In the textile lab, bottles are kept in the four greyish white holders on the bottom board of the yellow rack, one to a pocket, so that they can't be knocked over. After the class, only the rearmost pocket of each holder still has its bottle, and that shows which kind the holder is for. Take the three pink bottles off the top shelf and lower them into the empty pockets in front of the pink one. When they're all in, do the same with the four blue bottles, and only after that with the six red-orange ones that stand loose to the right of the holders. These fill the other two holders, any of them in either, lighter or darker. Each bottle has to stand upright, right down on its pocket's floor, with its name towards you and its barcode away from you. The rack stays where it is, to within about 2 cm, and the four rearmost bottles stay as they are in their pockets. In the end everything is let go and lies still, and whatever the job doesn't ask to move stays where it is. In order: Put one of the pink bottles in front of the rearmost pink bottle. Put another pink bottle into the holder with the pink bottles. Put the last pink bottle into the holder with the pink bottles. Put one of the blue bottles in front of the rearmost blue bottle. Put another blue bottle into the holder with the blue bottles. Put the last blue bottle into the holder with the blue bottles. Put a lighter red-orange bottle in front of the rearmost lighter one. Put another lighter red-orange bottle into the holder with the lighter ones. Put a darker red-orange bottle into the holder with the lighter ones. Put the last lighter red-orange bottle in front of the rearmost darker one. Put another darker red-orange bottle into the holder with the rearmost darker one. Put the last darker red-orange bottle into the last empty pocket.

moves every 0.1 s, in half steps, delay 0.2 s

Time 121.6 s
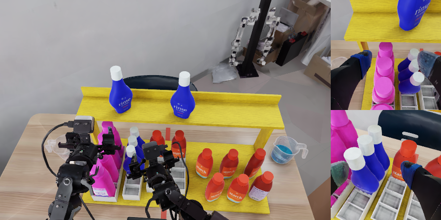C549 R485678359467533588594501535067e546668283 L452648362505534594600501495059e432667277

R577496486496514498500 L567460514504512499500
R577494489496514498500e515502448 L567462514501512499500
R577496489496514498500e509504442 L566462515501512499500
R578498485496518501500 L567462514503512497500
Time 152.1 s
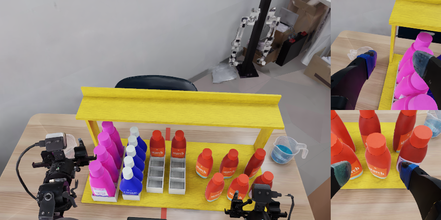C549 R563688327505548587600500494061e558650230 L429656355486530594599500515046e433666259

hold
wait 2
R500508524
R503514544
R504510548
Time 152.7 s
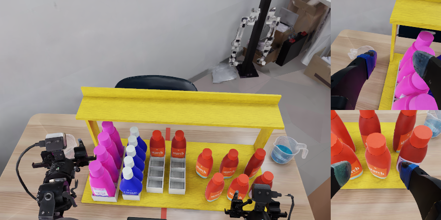C549 R563688327505548587600500494061e558650230 L429656355486531594599500515046e433666259

R505504541
R504506534
R504504531
R505502526
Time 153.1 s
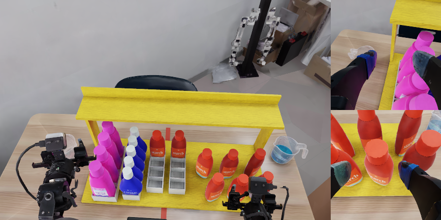C549 R563692335505549587600501494061e560655237 L429656355486531594599500515046e433666259

R503502521
R505502520
R504502519
R505500520
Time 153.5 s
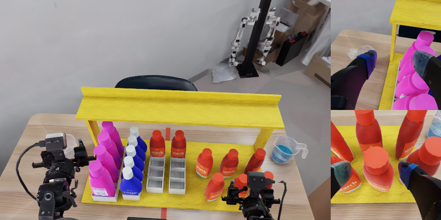C549 R563693339505549587600501494061e560658241 L429656355486531594599500515046e433666259

R504500519
R505498512
R503498506
R503498503
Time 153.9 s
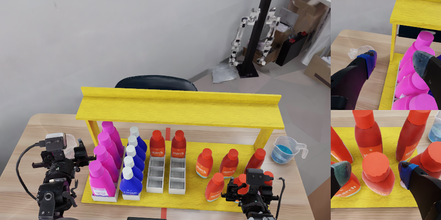C549 R563693341505549587600501494061e560659243 L429656355486531594599500515046e433666259

R503498503
R504498504
R504498504
R503498503
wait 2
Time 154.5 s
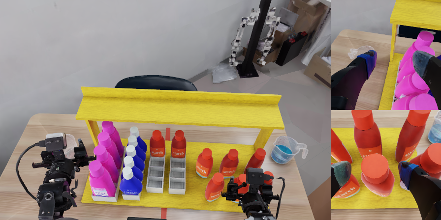C549 R563693342505549587600501494061e560659244 L429656355486531594599500515046e433666259

hold
R500498500500500500460
R500500500500500500460
R500500500500500500460
R500498500500500500467
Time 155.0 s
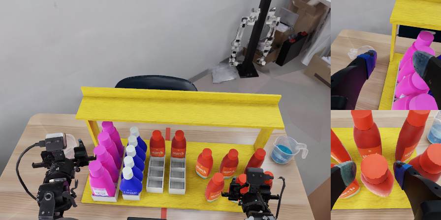C549 R563693342505549587600500494041e560659244 L429656355486531594599500515046e433666259

R500498500500500500467
R500500500500500500467
R500490500
R500480500
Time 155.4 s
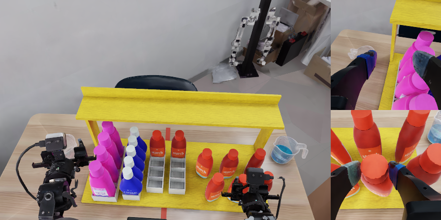C549 R563693342505549587600500494034e561659244 L429656355486531594599500515046e433666259

R500462503
R503444506504498502490
R499416514506494500490
R497398517506492497490
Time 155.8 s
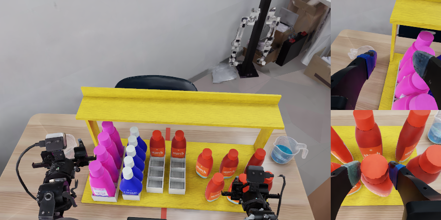C549 R563692341505552586600500494034e561659244 L429656355486531594599500515046e433666259

R488378528509490498490
R480370537510488499490
R464372547511486498490
R456378549510488496490
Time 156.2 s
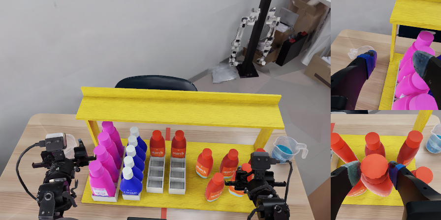C549 R562677343501553585600501498034e566656246 L429656355486531594599500515047e433666259

R443402544509486498490
R438424539510486499490
R436444531508488500490
R434452529507488499490
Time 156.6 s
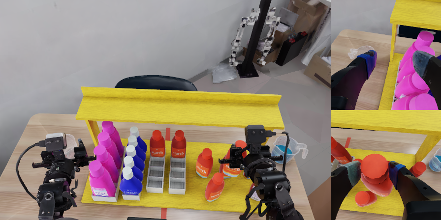C549 R555657351495552585600501506034e574653261 L429656355486531594599500515047e433666259

R431460526507490499490
R427464524508490500490
R421472521508490500490
R421478521508490500490
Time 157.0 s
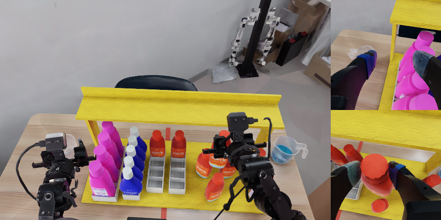C549 R541650356488552585599501513034e574653276 L429656355486531594599500515047e433666259

R421486518506490500490
R421492518504490502490e443526550
R423496520507492502490e435530541
R421502518506492503490
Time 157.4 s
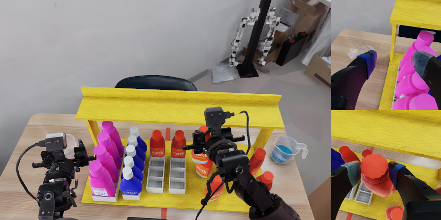C549 R526649359484551584598500519034e568655287 L429656355486531594599500515047e433666259

R423510517503492503490
R427514518504492502490
R431520523507492502490e437526506
R434524523504492502490e434528499
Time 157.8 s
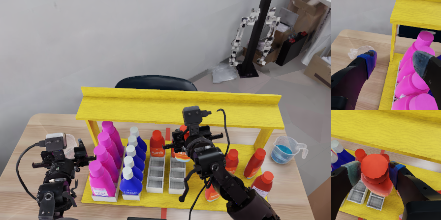C549 R514652361480551584597500523034e558659293 L429656355486531594599500515047e433666259

R440536520503494503490
R445544520503494503490
R451552521501494501490
R457554521
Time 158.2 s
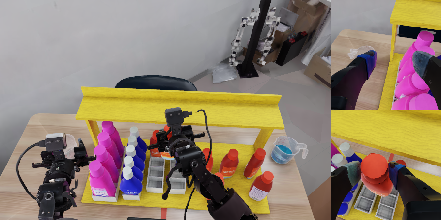C549 R501659366476550584596500527034e547663294 L429656355486531594599500515047e433666259

R473532512
R480530511503496500490
R481528515504494502490
R482534513
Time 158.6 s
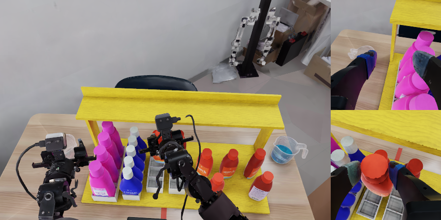C549 R495668369475551582596500529034e543665293 L429656355486531594599500515047e433666259

R487520507
R490512507
R488510508506498503490
R487514507
